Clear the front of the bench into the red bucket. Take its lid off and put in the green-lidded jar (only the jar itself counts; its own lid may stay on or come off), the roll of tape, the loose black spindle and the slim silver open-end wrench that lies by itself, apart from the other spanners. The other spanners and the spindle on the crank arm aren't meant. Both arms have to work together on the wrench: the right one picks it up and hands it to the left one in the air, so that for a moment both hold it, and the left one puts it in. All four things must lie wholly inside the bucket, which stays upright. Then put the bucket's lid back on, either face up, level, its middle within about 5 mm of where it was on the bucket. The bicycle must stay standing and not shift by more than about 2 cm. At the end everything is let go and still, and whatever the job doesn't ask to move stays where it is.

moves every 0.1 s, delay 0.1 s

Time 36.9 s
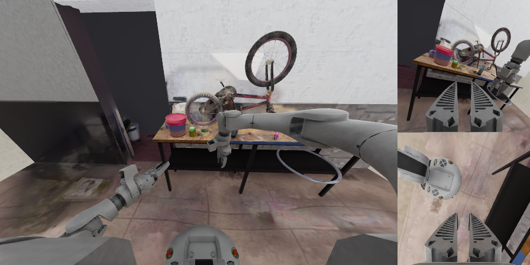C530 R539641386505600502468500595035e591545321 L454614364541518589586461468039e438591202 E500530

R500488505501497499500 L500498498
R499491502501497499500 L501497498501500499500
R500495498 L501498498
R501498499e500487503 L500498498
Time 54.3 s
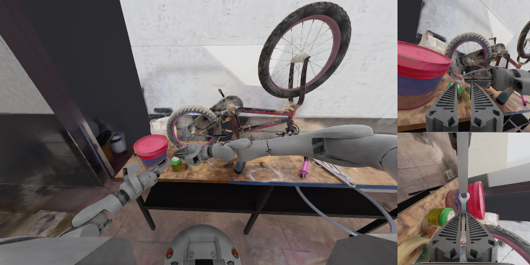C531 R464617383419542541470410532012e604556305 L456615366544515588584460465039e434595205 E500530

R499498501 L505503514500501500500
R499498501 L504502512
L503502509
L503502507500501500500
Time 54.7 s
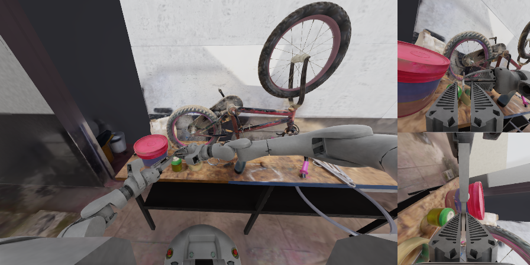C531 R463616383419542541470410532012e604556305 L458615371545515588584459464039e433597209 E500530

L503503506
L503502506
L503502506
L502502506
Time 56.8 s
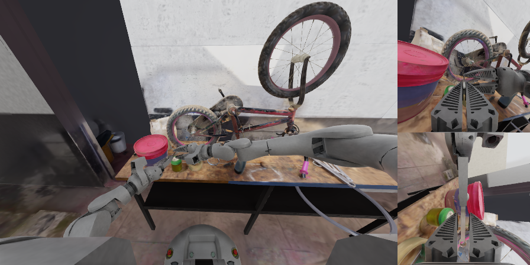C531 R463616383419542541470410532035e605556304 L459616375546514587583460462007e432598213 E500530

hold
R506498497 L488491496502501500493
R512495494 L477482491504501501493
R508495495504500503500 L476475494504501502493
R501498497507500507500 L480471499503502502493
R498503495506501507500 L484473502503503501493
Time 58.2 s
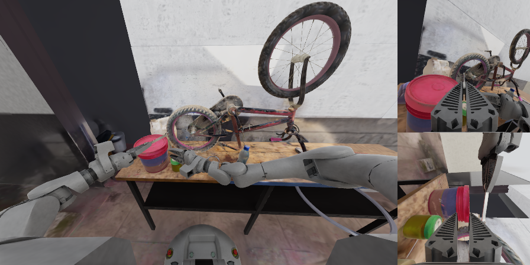C531 R456611379417511555493401509035e600570298 L433588372550509586583469455007e416593217 E500530

R491499501503503503500 L490488500
R491501500503503502500 L490488501501502500493
R492500500502502502500 L492491501
R494500501502502502500 L492492501
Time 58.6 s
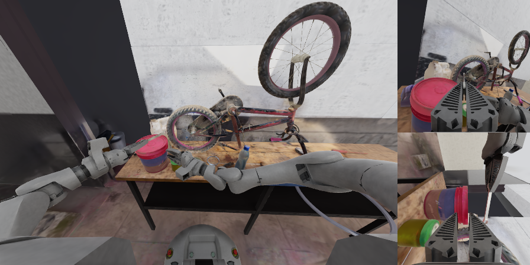C531 R453610379419506558497400506035e597574298 L430585372551509585583470453007e413592218 E500530

R496500501 L495493501
R497501501501501501500 L496494500
R497500501e495507496 L496495500500501500493
R497501501501501500500 L496496500
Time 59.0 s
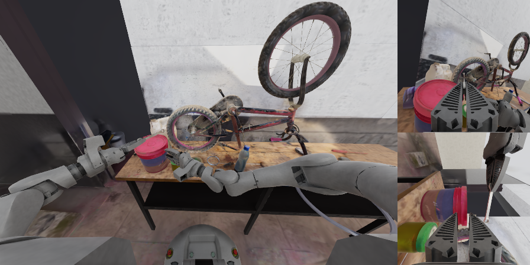C531 R451609379419503559499400503035e594576297 L427583372552509585583470453007e412592219 E500530

R498504500501501500500 L497495501
R498503501 L497495501
R499501501501501501500 L498496501
L499498500
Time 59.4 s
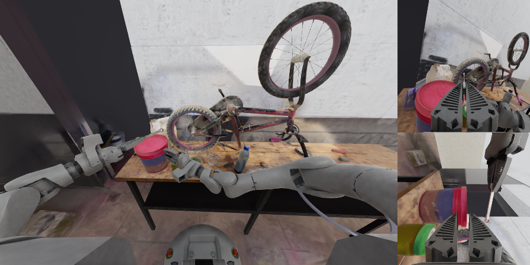C531 R450609379420501559500400502035e593578296 L426581372552509585583470452007e411591220 E500530

hold
hold
hold
hold
hold
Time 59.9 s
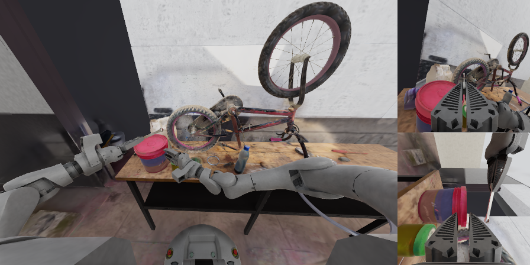C531 R450609379420500560500400501035e592578296 L426581372552509585583470452007e410591220 E500530

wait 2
R494500505
R488500509
R487501508
R489502506
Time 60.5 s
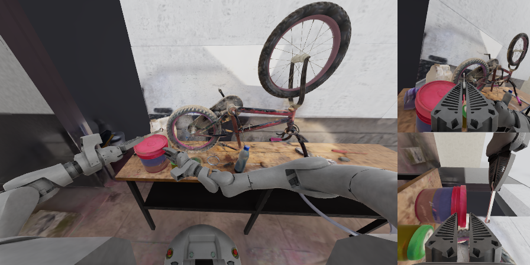C531 R448609381420500560501400500035e590579297 L426581372552509585583470452007e410591220 E500530

R491502505
R492502504
R494502503
R495502503
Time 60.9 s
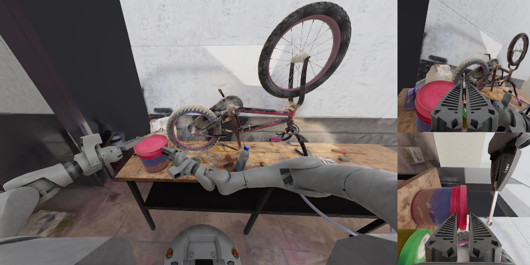C531 R445609383420500560501400500035e586579298 L426581372552509585583470452007e410591220 E500530

R495502504
R495502504
R495501503
R497501502
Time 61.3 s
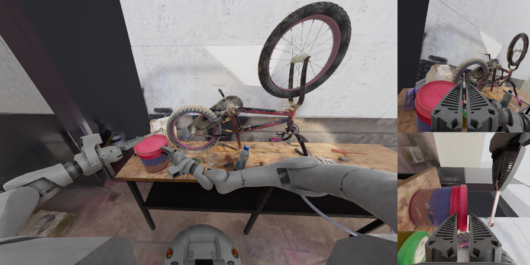C531 R443609385420500560501400500035e584580299 L426581372552509585583470452007e410591220 E500530

R499501501
R499501501499500499466
R499501500499500499466
R500500501499500500483
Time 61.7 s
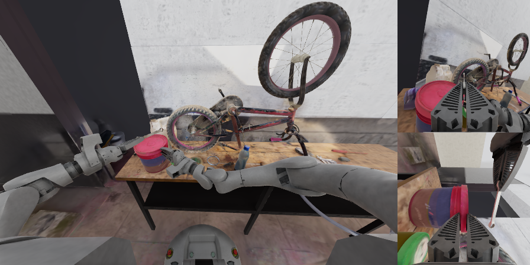C531 R442609385420500560500400501019e584580299 L426581372552509585583470452007e410591220 E500530

R500501500499500500483
R500501500500500500483
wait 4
R500494500
R500487500
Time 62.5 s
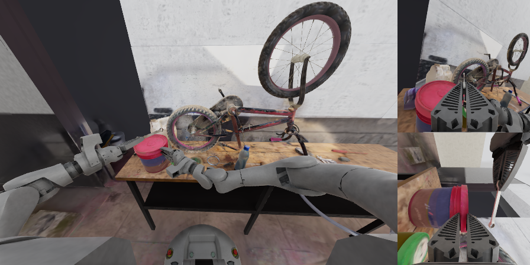C531 R442609385420501560500400501019e585579299 L426581372552509585583470452007e410591220 E500530

R507478496
R514471494
R524478490
R530488486
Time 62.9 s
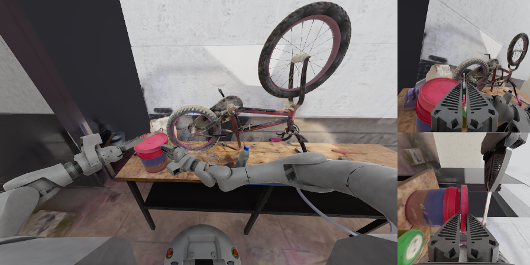C531 R446602382420501560500400502019e590576299 L426581372552509585583470452007e410591220 E500530

R533496483500502499490
R533496482
R533496482500503500490
R533497483500504500490
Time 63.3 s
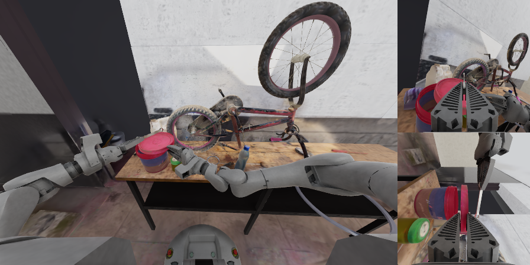C531 R458599376421501562500400502019e602573294 L426581372552509585583470452007e410591220 E500530

R533498482500505500490e523501475
R533499481500506500490e522502473
R533502481500506500490 L499501501500500501493
R532502480500506500490 L499501502499500502493
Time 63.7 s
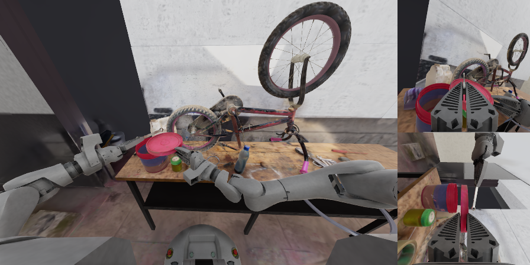C531 R471598369426501567500400501019e611572285 L426581372552509585583470452007e410590221 E500530

R533499481500506500490 L494503507495502506493
R533498481500506501490 L490505511492503510493
R534497483500507501490 L487504512491503511493
R534498484500508500490 L488504512491502511493
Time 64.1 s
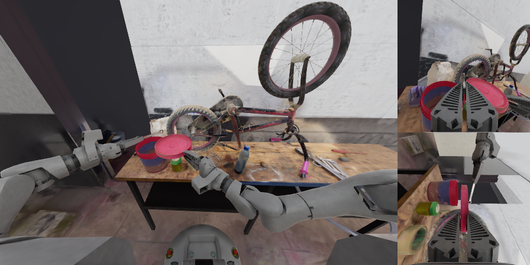C531 R484597362432501573500400501019e619570276 L424582375554520582583473452007e402586225 E500530

R534497485500508500490 L489504512492502511493
R535496486499509500490 L488504512492503510493
R522497492499505500490 L492502508495501506493
R522497493500506500490 L492502508495501507493
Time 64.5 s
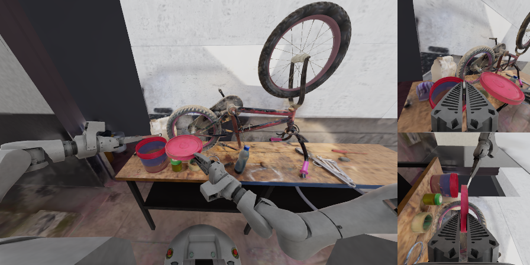C531 R497596357440502580500400502019e624568267 L420584379553535577585478451007e392576234 E500530

R530494491501508501490 L491505509493502509493
R521496493500506501490 L491502507495501506493
R522497494500507500490 L491502508495501506493e485471512
R530494493500509500490e505500478 L492507509493502508493e482462517
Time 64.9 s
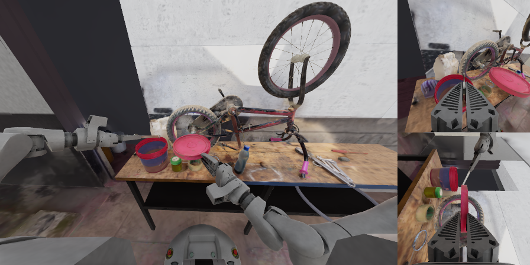C531 R506594355448501585500400501019e626567262 L417585381552546573585481451007e387568240 E500530

R521496494499506500490e504500481 L491503507495502507493
R523500494499507500490 L493501508495502507493
R531494495500510500490 L494506509493502508493
R522494496500507500490 L494501507496501506493
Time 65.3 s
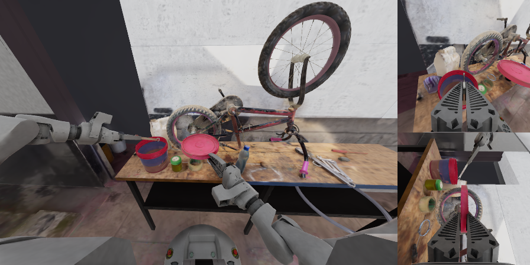C531 R519592353459501591500400501019e627567255 L415589384548559565585485450007e381555247 E500530

R522495496500507501490 L495502508496502506493
R531492496500510501490 L497511509493503508493
R522495497500507500490e501502484 L495501508497501506493e497472514
R522494497500507500490e500504483 L496501509497501506493e498474515
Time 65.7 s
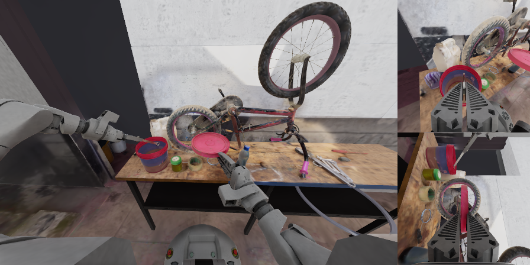C531 R527590352468501595501400501019e627567252 L414592386546566559585488448007e380546254 E500530

R530498494498510500490 L499516510493503509493
R522498496499507500490 L498503510497502506493
R522507492497507500490 L496495512499501506493
R530497496499510500490 L500516508494503508493
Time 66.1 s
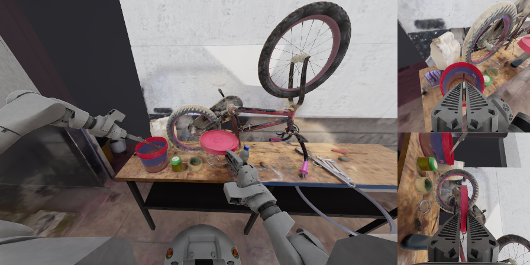C530 R536587353478499598500400500019e626571244 L414599389542574552584491447007e379539262 E500530

R535503491497512500490 L499513509494504509493
R535509489495513501490 L498503512495504509493
R535508490496513501490 L498505509494504509493
R535506491496512501490 L499503508495504508493
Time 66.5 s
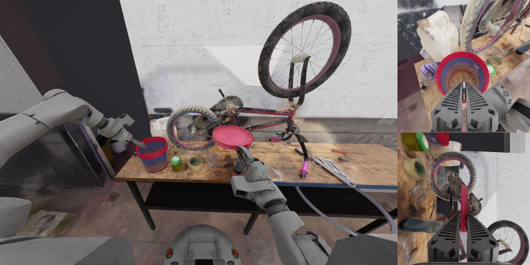C530 R550583353495498600500400498019e621577230 L414610389534585539582494442007e382535273 E500530

R535502494497512501490 L497504506495504508493
R536499495498513500490 L497507504493504509493
R522501496498508500490 L499500505496502505493
R522501496499508501490 L500498506497503505493
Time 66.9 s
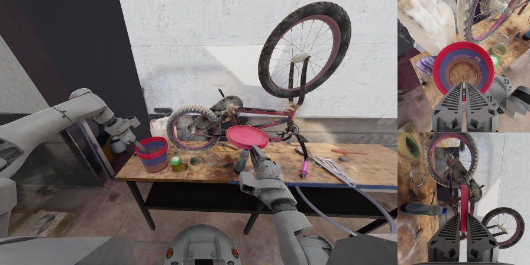C530 R564582352512501599500400501019e614582219 L413615389526592528579497438007e385531284 E500530

R532492498500511500490e473511472 L495511500494504508493e510483521
R522497497499508501490e475508471 L499504503497503505493e507483515
R519504495498507501490 L499495511
R530496497499510500490 L499508505
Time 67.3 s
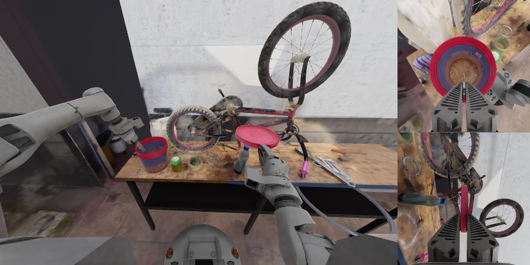C530 R574580351523501597501400501019e606586211 L412618389520596522577498436007e388527289 E500530

R522495498500508500490e472508479 L500512500
R519497498500507501490e465508476 L500509499
R522499497499508501490 L501505500e501493502
R523498497499508500490 L501505500e501492502
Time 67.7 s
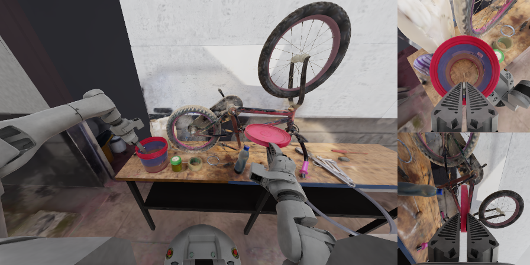C530 R584577351534501594501400500019e596589205 L412621389520596522577498436007e388528289 E500530

R513498498500505500490e475504488 L497496505
R510497499500504500490e473503487 L498498503
R511499498499504500490
R512497498500504500490
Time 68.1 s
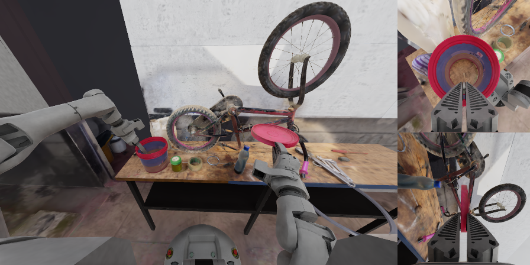C530 R590576351542502591501400501019e586592201 L412621389520595522577499436007e388526289 E500530

R510496498500504500490
R509496499501503499490e481502494 Le501493502
R507496500501502499490e483501494 Le501492502
R506500499500502500490 L499494504
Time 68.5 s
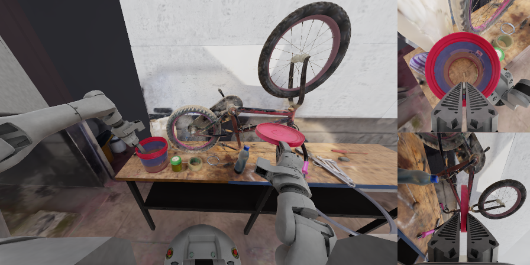C530 R593575351545501589501400500019e581593201 L412622389520596522576499435007e388525290 E500530

R506499499
R506497499500502500490 L500503498
R506497499e488502499 L500502499
R504495500e490501499
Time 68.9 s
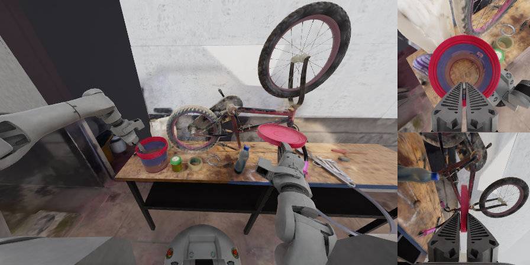C530 R595576350547502588501400501019e578593200 L411621390520595522576499436007e388524290 E500530

R502498499
hold
R501498499
R501498499
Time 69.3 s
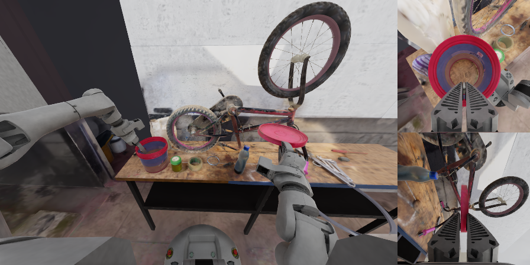C530 R596575351548502588502400501019e577593199 L412621390520595522576499436007e388524290 E500530

R501498499
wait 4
L500500500499500500520
L500500500499500500520
L501499501500500500516
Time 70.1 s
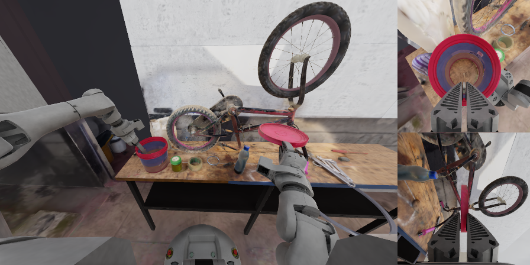C530 R596575350548501588501400501019e577593199 L411621389520596522577498436016e388524290 E500530

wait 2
L500502499
hold
L508484498
L516466497500501501500
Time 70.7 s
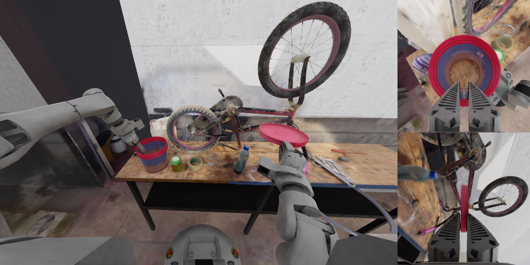C530 R596575350548501588501400501019e577593199 L412620389520596522577498436024e388523290 E500530

L526468499500502501500
L533479501500502501500
L523491501
L523491500500502500500e507489509
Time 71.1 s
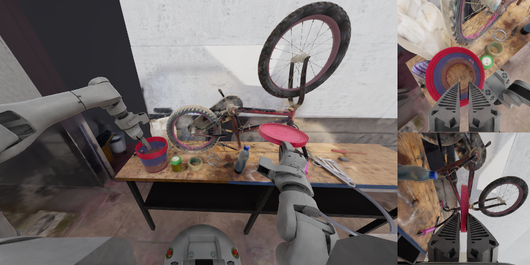C530 R596575350548501588501400501019e577593199 L421611389519596520575499434024e390520293 E500530

L529488499499502501500e509484511
L522485503
L524485501501502500500
L530488495500502500500
